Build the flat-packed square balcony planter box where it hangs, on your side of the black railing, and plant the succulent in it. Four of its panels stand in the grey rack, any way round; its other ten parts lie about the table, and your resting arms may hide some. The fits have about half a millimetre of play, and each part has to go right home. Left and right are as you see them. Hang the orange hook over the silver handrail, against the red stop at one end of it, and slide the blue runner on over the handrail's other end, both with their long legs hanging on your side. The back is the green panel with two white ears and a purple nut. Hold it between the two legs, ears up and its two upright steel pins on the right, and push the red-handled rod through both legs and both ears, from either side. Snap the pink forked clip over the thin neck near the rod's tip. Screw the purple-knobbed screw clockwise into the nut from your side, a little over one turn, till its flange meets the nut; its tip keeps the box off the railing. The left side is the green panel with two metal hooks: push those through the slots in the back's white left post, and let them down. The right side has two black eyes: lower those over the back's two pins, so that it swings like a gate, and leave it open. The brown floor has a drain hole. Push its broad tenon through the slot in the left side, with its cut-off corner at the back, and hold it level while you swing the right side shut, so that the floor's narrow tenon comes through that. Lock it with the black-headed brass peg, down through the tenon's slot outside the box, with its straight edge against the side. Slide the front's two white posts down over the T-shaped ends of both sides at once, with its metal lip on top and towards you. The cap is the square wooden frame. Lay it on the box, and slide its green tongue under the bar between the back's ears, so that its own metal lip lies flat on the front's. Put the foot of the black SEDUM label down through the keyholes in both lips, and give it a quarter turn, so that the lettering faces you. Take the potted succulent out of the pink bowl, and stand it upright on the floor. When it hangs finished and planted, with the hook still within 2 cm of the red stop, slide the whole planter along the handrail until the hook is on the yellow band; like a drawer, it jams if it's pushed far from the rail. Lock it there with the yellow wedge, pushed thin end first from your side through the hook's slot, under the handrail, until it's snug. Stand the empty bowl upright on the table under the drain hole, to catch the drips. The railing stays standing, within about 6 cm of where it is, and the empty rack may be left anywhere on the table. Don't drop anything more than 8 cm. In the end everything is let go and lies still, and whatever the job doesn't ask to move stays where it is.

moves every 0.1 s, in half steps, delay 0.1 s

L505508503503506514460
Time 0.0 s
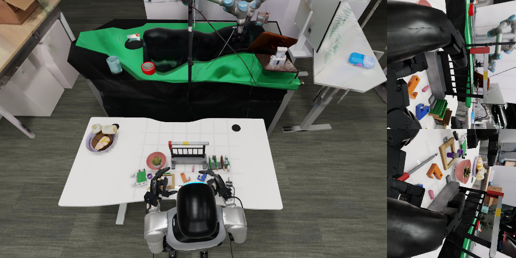C555 R514750345401511487484462591103e550738288 L474743346594482529534538414100e463736278

L510514506506512527460
L512518509511516537463
L512520509511516539478
L512522509511516539490
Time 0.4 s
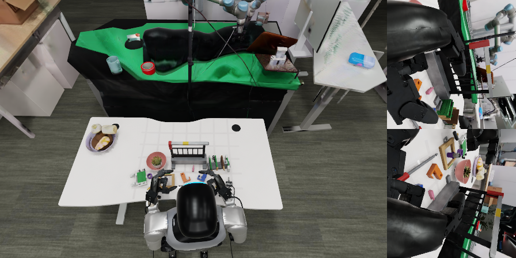C555 R514750345401511487484462591103e550738288 L476745347597495522522546414062e461736281

L512522507509516539500
L510520508511516539500
L511520510511516540500
L512520509511516539500
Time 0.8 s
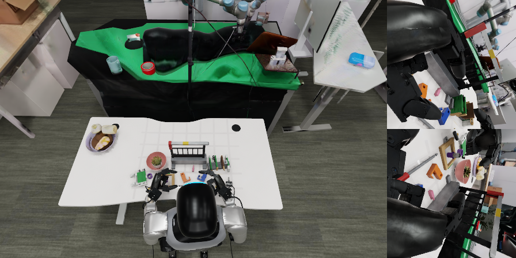C555 R514750345401511487484462591103e550738288 L478749349598518512501554416056e457736286

L512520509511516539500
L512518509511516539500
L513518511511516539500
L513518511511516539500
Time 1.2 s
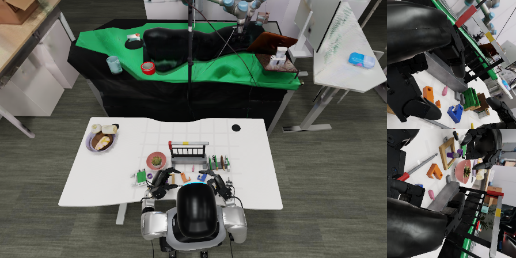C555 R514750345401511487484462591103e550738288 L480752350591540504479556420056e455735290

L511518514511516539500
L511518512511516539500
L511516514513516538500
L509514514513516538500
